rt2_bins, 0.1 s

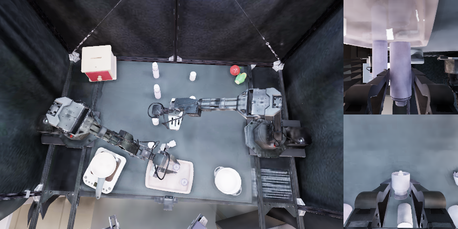R 64 -11 37, 1 8 -100, -100 2 -1, 23. L -174 -32 67, -31 -87 -39, 94 -34 0, 31. Camera -235 -12 1015, 32 1 -95, 5 -100 0

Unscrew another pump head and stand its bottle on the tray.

0 128 128 126 124 128 128 255 128 128 126 128 128 128 255
